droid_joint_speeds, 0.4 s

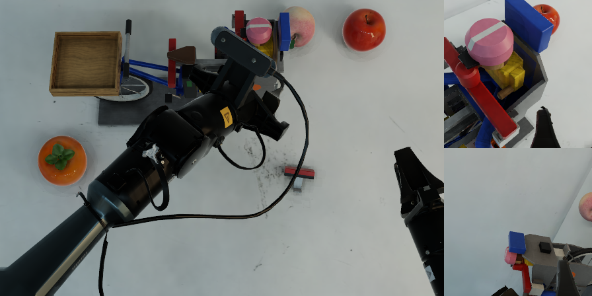R joints 0 61 -21 -27 -31 95, 331 -248 244, 96 24 -14, -7 -29 -95, 31. L joints -39 110 -102 3 34 -6, 436 -56 251, 61 -48 -62, -60 -80 3, 40. Camera 96 -8 934, 34 1 -94, 2 -100 0

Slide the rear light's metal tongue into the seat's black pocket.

[0.00, 0.00, 0.00, 0.00, 0.00, 0.00, 0.69, -0.44, 0.08, 0.19, 1.12, 0.18, -1.45, 0.67]
